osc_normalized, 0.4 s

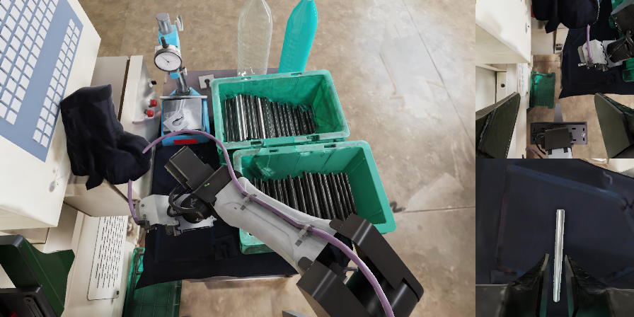R 261 98 51, -11 56 -82, 97 24 3, 18. L 155 234 369, 81 -1 -59, -1 -100 0, 87. Camera 107 -10 706, 43 -2 -90, -5 -100 0

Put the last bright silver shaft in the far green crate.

[0.024, 0.001, -0.170, -0.064, 0.072, -0.011, 0.38, 0.000, 0.000, 0.000, 0.000, 0.000, 0.000, -1.00]
